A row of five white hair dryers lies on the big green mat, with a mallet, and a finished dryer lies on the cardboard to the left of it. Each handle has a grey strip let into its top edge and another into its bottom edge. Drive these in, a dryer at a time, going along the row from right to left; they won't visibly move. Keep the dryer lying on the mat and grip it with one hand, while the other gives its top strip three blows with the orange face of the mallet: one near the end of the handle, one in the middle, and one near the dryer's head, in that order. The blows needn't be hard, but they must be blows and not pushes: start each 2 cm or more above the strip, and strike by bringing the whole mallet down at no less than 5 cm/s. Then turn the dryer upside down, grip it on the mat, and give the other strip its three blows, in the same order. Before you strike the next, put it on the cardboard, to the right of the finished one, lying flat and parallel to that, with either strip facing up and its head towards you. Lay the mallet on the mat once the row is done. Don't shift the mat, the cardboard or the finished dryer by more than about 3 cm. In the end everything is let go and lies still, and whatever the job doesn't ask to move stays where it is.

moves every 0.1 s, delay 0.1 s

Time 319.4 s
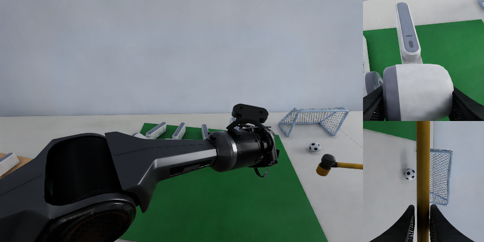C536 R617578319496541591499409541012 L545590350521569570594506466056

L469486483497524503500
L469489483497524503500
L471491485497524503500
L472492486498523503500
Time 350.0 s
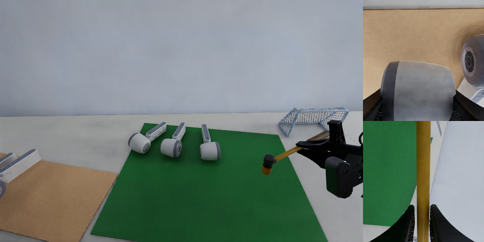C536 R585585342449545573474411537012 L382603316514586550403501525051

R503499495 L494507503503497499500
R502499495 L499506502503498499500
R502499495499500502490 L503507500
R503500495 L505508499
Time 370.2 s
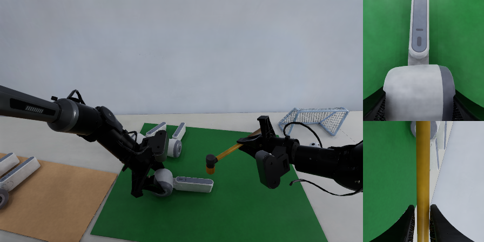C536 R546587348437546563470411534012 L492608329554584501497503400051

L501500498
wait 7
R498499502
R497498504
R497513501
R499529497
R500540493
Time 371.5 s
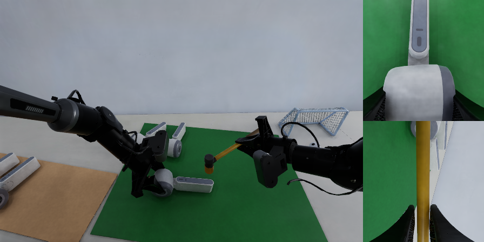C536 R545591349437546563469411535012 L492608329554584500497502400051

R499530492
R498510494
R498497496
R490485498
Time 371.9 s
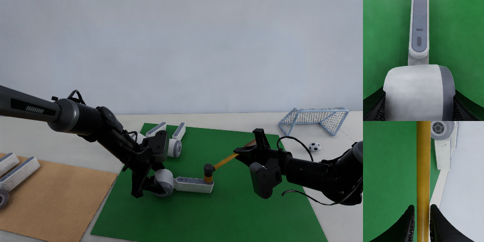C536 R545597348438545564471411534012 L492608329554584500497502400051

R481474500
R475464502
R480469503499500502490
R488495500
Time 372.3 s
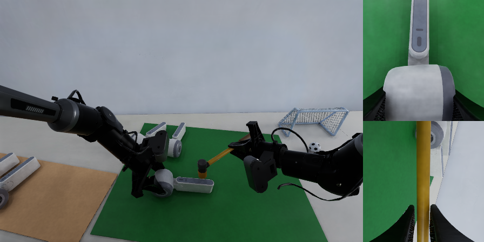C536 R538589349437546562469411534012 L492608329554584500497502400051

R494520496
R495536493
R497528492
R498509495
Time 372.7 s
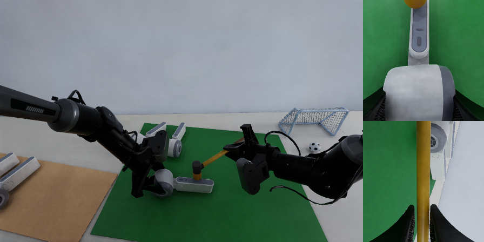C536 R537597348438546563471411536012 L492608329554584500497502400051

R498494497
R489483499
R481471501
R475463503
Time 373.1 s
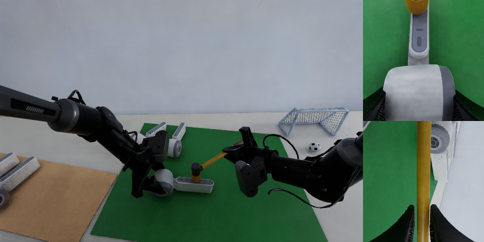C536 R535594348438547562469412536012 L492608329554584500497502400051

R480467505
R488494501
R493519496
R496535493
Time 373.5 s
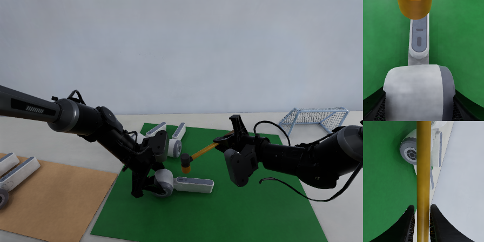C536 R529590349437546562470411535012 L492608329554584500497502400051

R497528492
R498509495
R498494497
R502488498502499500490
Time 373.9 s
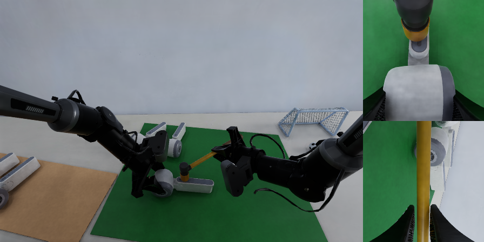C536 R529596348438546563470411536012 L492608329554584500497502400051

R506482500504499500490
R516475502506500501490
R527472505506502501490
R528475504505502501490
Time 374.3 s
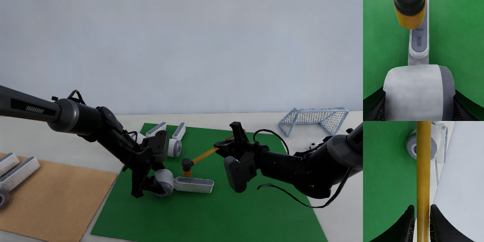C536 R535590351439543567470410531012 L492608329554584500497502400051

R531479502504502501490 L500496500
R535483501504502501490 L501491500
R539485500503502501490 L501487500
R541487498503503501490 L505478503501499497500
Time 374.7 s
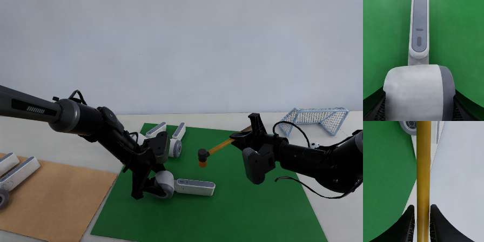C536 R545586353442541570471409529012 L493608326554584496495499400051

R541489495502502501490 L510468506503498494500
R541490494501502501490 L514463506504498493500
R541493491500502501490 L522461505503497489500
R540494489500503500490 L529460504502497486500
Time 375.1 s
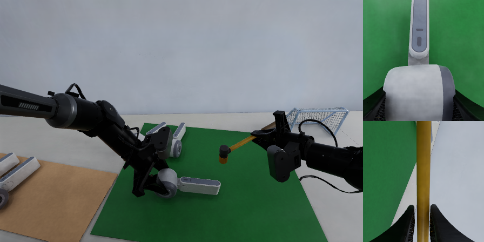C536 R560584352445541573472409530012 L497600325558581495493499400051

R540494489500503500490 L533460503502497484500
R540495486499503500490 L534460503503497483500
R539497483498503501490 L534460502503497483500
R539498482498502501490 L534459503503497483500
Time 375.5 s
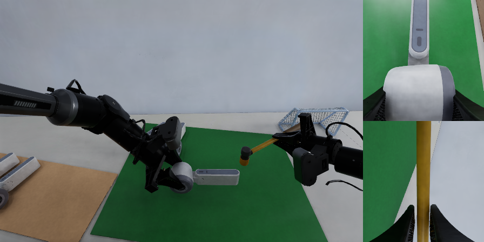C536 R574584349450543575473410533012 L507591322570571495495498400051

R537499480498502501490 L534459502503497483500
R536499478498503501490 L534458502503497483500
R532500479497503502490 L531461503503497484500
R525501482498502502490 L525465505503497486500
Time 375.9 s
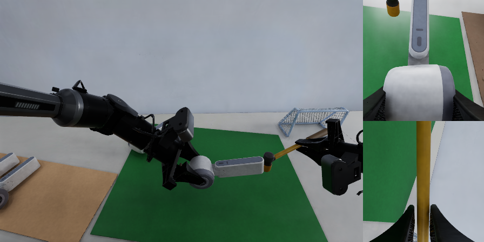C536 R588585343453545576474411537012 L518583320580559495495498400051

R519501483498501502490 L521468506503497488500
R510500489 L512475507484486493500
R504499493 L506481508464475497500
R499499496 L502485509449466499500
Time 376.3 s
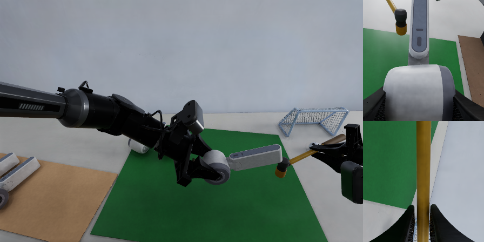C536 R593585339454546576475411538012 L523578319584553494504483402051

R499499497 L500486510443463500500
R498499498 L500487510442462501500
R498499498 L499488509441462501500
R499499498 L499489509441462501500
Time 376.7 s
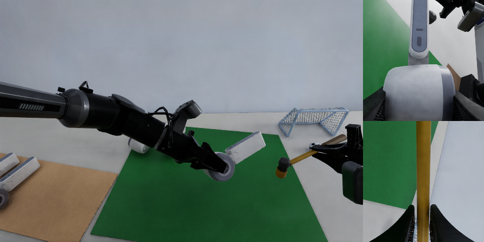C536 R593585339454545576475411538012 L523578321584553493540429441051

L499488509442463501500
L499489509442463502500
L499489509442463502500
L499489509442463502500
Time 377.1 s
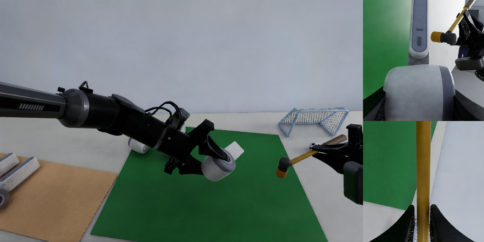C536 R593585339453545576476411538012 L523579322585552491553417516051

L499489509443463502500
L498489510443462502500
L498489510443462502500
L498489510443462503500
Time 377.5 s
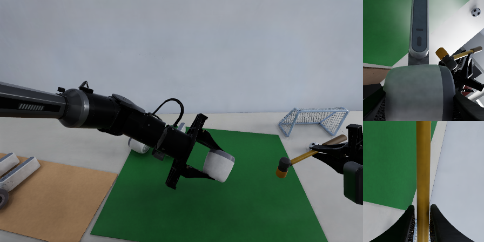C536 R593585339453545576476411538012 L522580321586551490537454581051

L498490511442462503500
L503493513461474499500
L508495516481486495500
L512500522497494489500
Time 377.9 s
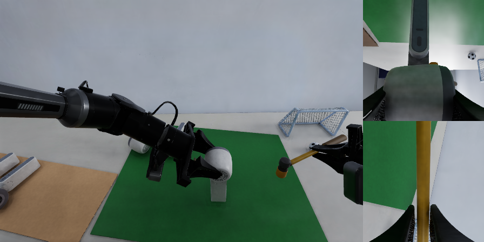C536 R593585339453545576476411538012 L523581321587549490510502599051

L515505526500496485500
L499506525502496487500
L482506524503496491500
R493499503 L464510522504495502500
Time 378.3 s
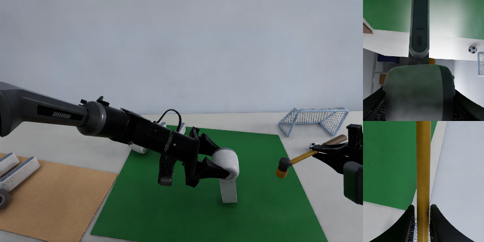C536 R593585339453545576476411538012 L526584323593536489511504599051

R487497507501499499490 L455514520505495510500
R488497507 L463513518505495511500
R479497511501498499490 L464516517505495515500
R471496514502497498490 L463519517505495519500
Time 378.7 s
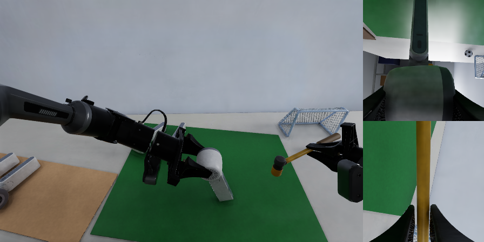C536 R588584341451544575476410537012 L517586324590541488512503599051

R469495515502497498490 L463520517504494520500
R464496514502497498490 L464523517504494520500
R462497513502497498490 L465524517504494520500
R461498512501498498490 L466524516505495519500
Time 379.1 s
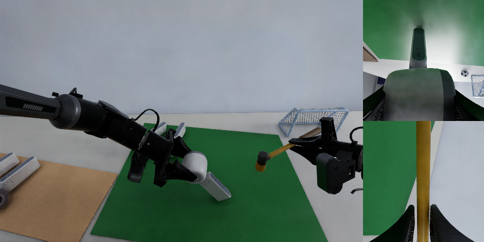C536 R576584345447543573475410535012 L508591325581557489511504599051

R459499509501497498490 L467526516505495520500
R459500507501497499490 L468527516505495520500
R460501505500497499490 L470527516505495519500
R474500504 L477517516505495513500
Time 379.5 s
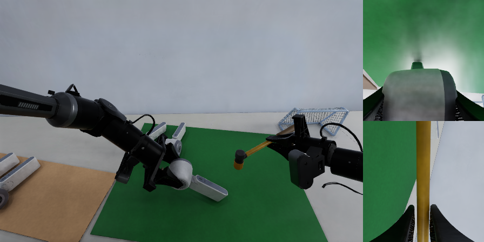C536 R562584348443543570473410534012 L500599325569572490510505599051

R477501502500499498490 L481516516505496511500
R479502500500499498490 L483517516505496510500
R478502499500499498490 L483518515505496510500
R479501499500498498490 L484518515505496509500
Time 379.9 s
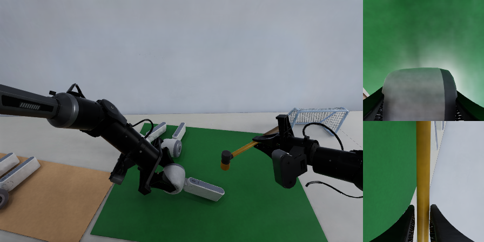C536 R554586348442544568473410534012 L496603325562578490509505599051

R483501499 L485515514504496508500
R488500500 L487512514504496506500
R491501500500500499490 L488511514504495506500
R492501499 L489511514504496505500
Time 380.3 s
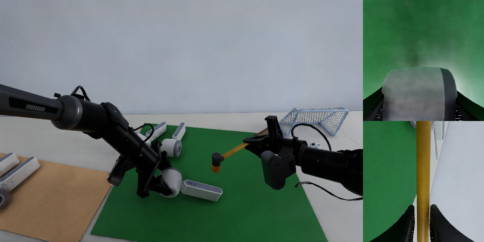C536 R549586347441544567472410534012 L495606326558581490510505599051

R491502498499499498490 L488511514504495505500
R491503498 L488511514504495504500
R491503498 L488511514504495504500
R494501499 L489509514504496504500
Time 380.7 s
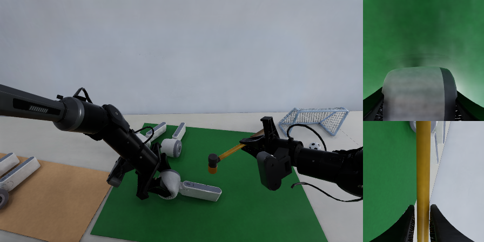C536 R547587347440545566471411535012 L494608326556582490509506599051

R497500500 L490507514505496504500
L490506514505496503500
L491505514505496503500
L491504514504496502500
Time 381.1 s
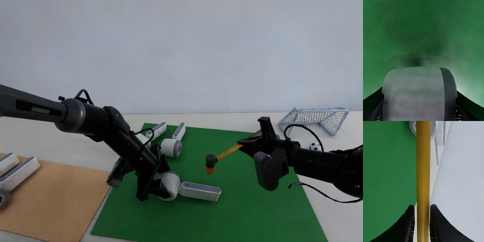C536 R546587347440545566471411535012 L493609326556583490509505599051

L491503514504496502500
L493502512504496502500
L494501510503497501500
L496500507
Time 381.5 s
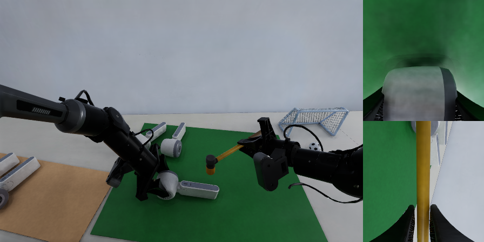C536 R546588347441546566470411535012 L492610328554584494508502600051

L499498503
L501498499
L502498498
L502498498
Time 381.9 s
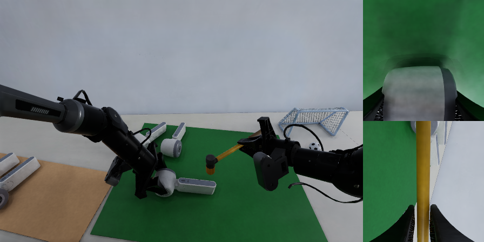C536 R546587347441546566470411535012 L491611329553584496506501600051

L502498499
L502498499
L502498499
L502499499
L502499499
L501499499
hold
R501500500 L501501499
R503500500 L501503499
R503514497 L501503499
R502529494 L500503500
R501541492 L500503500
R502533494 L500503500
R502513498 L500502499
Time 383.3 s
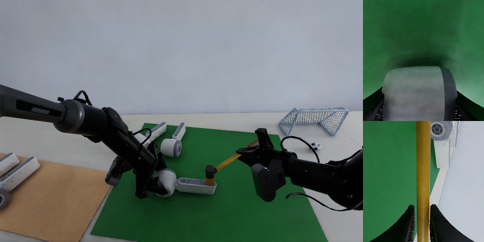C536 R546597345441547566470412536012 L491611329554584496505501600051

R501498501 L500502499
R492486503 L500502500
R484474506
R477466508
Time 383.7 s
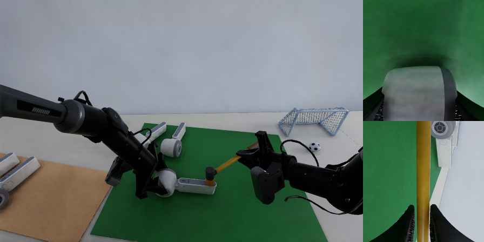C536 R543592345441547566469412535012 L491611329554584496506501600051

R481471508
R488497504
R494522500
R496538496
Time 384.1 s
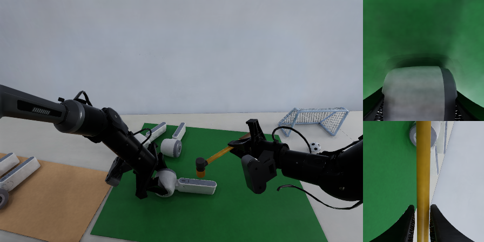C536 R539590346441546566469411535012 L491611329554584496506501600051

R497530496
R498511498
R498496501
R490484503500499501490
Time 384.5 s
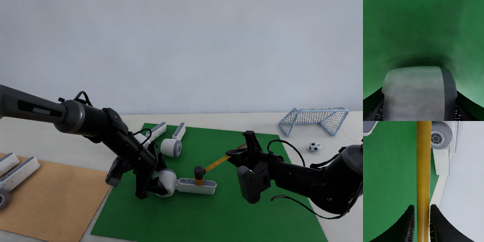C536 R539596345442546567470411535012 L491611329554584496506501600051

R482473506
R475465508
R480470509
R487497504
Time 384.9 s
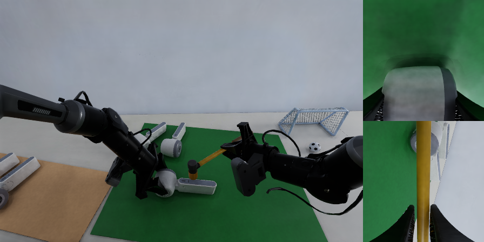C536 R532588346440546566469411535012 L491611329554584496506501600051

R493521499
R495537496
R497530496
R498511499
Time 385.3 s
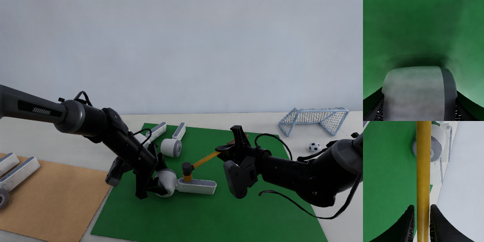C536 R531596345441547566470412536012 L491611329554584496506501600051

R498495502
R501488503503499501490
R504481504504499501490
R511472506506499502490
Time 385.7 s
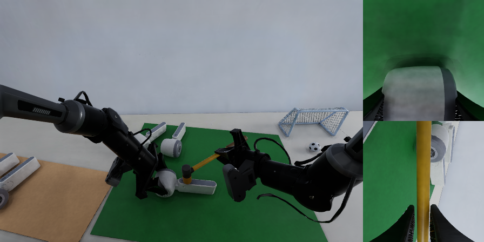C536 R531594346441545567471411534012 L491611329554584496506501600051

R520467507507499502490
R517477505505500502490
R519484503503500501490 L498496499
R522488503 L496491499500498500500
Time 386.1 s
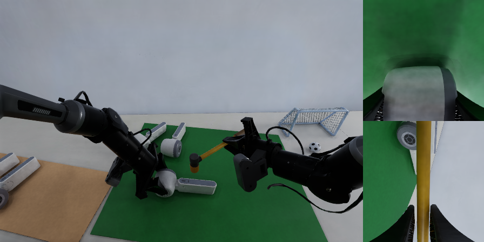C536 R537585348441540570472408528012 L491611329554584496506501600051

R526490503 L485484497500493500500
R525492502 L474477496500489500500
R520495501500499500490 L464476497501484500500
R516494502 L460479497501482500500
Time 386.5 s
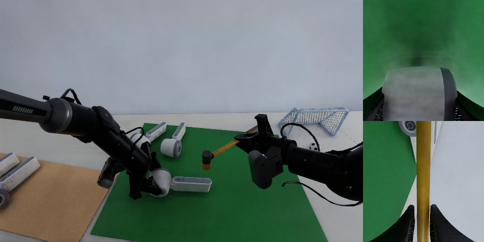C536 R545584348442541570472409530012 L484606327554584501496502600051

R512494502 L464484496501484500500
R511494503 L463487496501483500500
R511494503501499500490 L461488496501482500500
R510494503 L464489497501484500500
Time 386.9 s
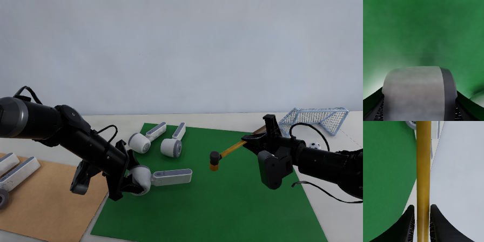C536 R550584348442542570471409530012 L470603325552585512474502597051

R510494503 L463490497501483499500
R510496502 L461490497501482499500
R509495502501500501490 L464491497501484500500
R509495502 L464490497501483499500
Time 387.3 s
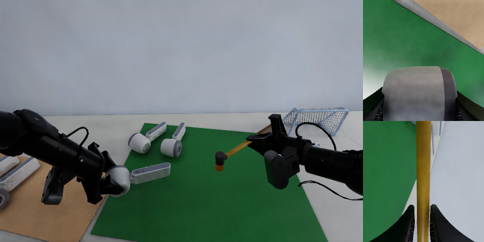C536 R552584347442543570470410531012 L459601323549585520459502591051

R509496502500500501490 L462491496501482499500
R508496502 L464492496501483500500
R507496502 L464492495501483500500
R508496502 L461492495501482500500
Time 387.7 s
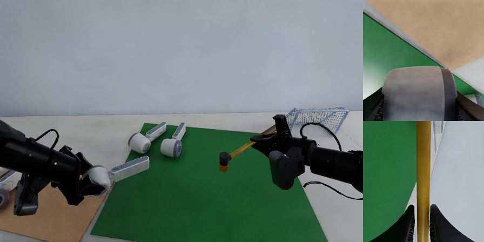C536 R555584347442543569470410532012 L447600321544585530442502581051

R508496502501500500490 L464493495501484500500
R508495502 L463494495500484500500
R508496502 L461495493500484500500
R507496502500500501490 L465495493500485499500
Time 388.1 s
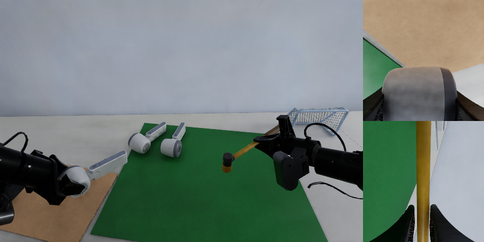C536 R557585347443544569470410532012 L434598319536585539426501568051

R507496502 L465495492500485499500
R507497502 L464495492500484499500
R507497502 L467495493500486500500
R507497502500500501490 L465497492500485500500
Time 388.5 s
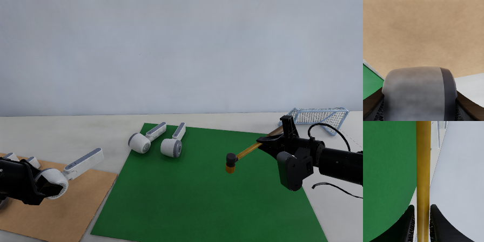C536 R559585346443545569470411533012 L421598317529585545415501552051

R507497502 L463498492500484500500
R506497502 L466498493500485499500
R507498501 L466503493501485499500
R507498501500499500490 L466507494501485499500
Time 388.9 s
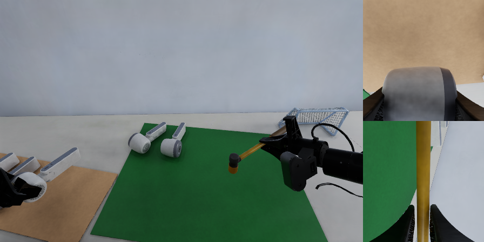C536 R561585346444545569470411534012 L409599313520585549406502534051

R506498502 L471507496501487500500
R505498502 L478511498501491500500
R506499501 L485514500501494500500
R506499501500500501490 L489515500501495500500
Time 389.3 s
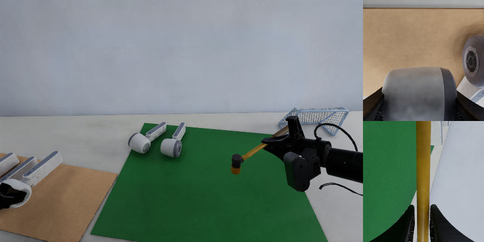C536 R562585346444546569469411534012 L402603312514585551403502525051

R505498501 L494509501501497500500
R504499501 L496507501
R504499502 L499507500
R504498502 L500508499
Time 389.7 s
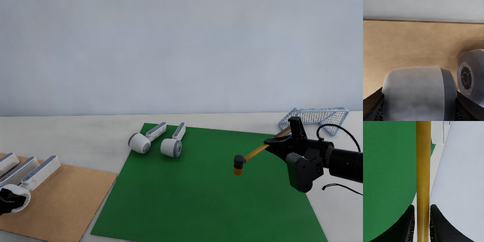C536 R564585345444546569469411535012 L401606311513585551403501522051

R503499502500500501490 L500507499
R503499501 L499505500
R503499501 L500505500
R504499501 L501505499
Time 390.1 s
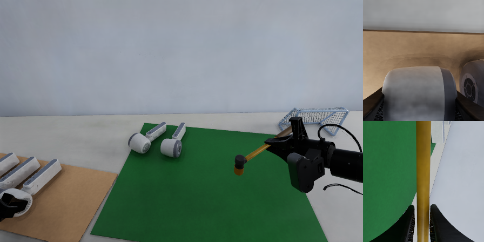C536 R564585345444546569469411535012 L401609310513585551403501522051

R503499501 L500504500
R502499502 L500501501
R502499502
R502499502 L499498501
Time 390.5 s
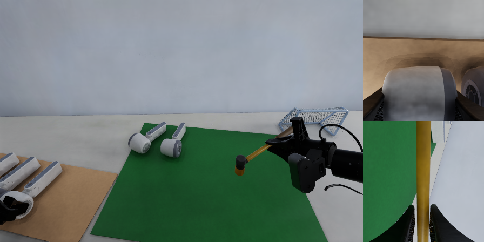C536 R565585345444547569469412535012 L401610310513585551403501522051

R501499502 L500499501
L500499501
L500499501
L500499501
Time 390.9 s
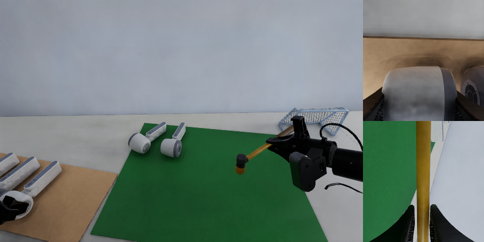C536 R565585346444546569470411534012 L401610310513585552402501522051

hold
hold
hold
L501499501500500499514
L501499501500500499514
